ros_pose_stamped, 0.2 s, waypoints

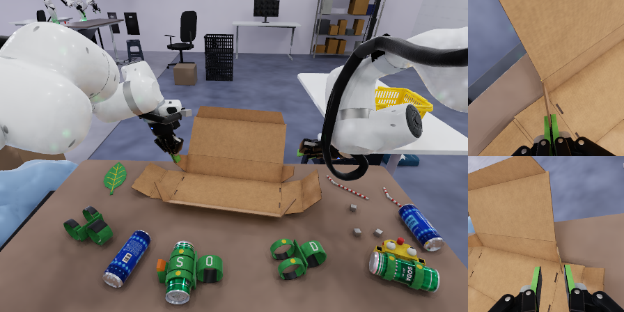R 588 -212 161, 68 37 -63, 16 -92 -37, 34. L 677 223 74, 0 -27 -96, -52 -82 24, 4. Camera -113 2 595, 84 1 -54, 2 -100 1
right_pose: {position: {x: 0.5878, y: -0.2120, z: 0.1613}, orientation: {x: -0.904, y: -0.005, z: -0.376, w: 0.204}}
right_gripper: {position: 0.0338}
left_pose: {position: {x: 0.6768, y: 0.2227, z: 0.0740}, orientation: {x: 0.954, y: -0.265, z: 0.036, w: 0.133}}
left_gripper: {position: 0.0038}

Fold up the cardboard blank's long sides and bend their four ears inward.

right_pose: {position: {x: 0.5587, y: -0.2271, z: 0.1739}, orientation: {x: -0.911, y: 0.037, z: -0.342, w: 0.227}}
right_gripper: {position: 0.0340}
left_pose: {position: {x: 0.6768, y: 0.2227, z: 0.0740}, orientation: {x: 0.954, y: -0.266, z: 0.036, w: 0.133}}
left_gripper: {position: 0.0000}
